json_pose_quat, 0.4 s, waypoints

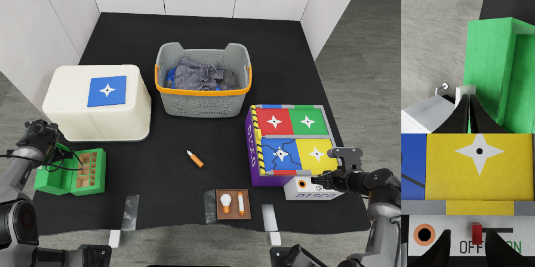R 240 -413 168, 41 2 -91, 3 -100 -1, 31. L 287 489 156, 7 53 -84, 21 -84 -51, 0. Camera -4 -7 857, 50 -2 -87, 1 -100 2
{"right": {"position": [0.240, -0.413, 0.168], "rotation": [0.010, -0.977, -0.012, -0.210], "gripper": 0.031}, "left": {"position": [0.287, 0.489, 0.156], "rotation": [0.271, -0.956, -0.092, -0.064], "gripper": 0.000}}

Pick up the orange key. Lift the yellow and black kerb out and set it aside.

{"right": {"position": [0.233, -0.420, 0.185], "rotation": [-0.003, -0.978, -0.006, -0.208], "gripper": 0.030}, "left": {"position": [0.287, 0.473, 0.171], "rotation": [0.263, -0.958, -0.090, -0.068]}}
